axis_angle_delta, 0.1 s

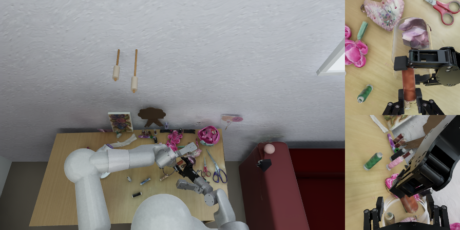R 380 -74 119, 76 57 -30, 57 -37 74, 66. L 369 -43 143, 14 -19 -97, -86 -51 -2, 18. Camera 43 -19 1314, 48 -1 -88, -5 -100 -1

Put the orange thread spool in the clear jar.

right position: 0.0 0.0 0.0; rotation: 0.07 -0.94 -0.33 0.1; gripper: 4.4
left position: 0.3 -0.4 -0.4; rotation: 0.55 -0.83 -0.11 0.2; gripper: 0.0
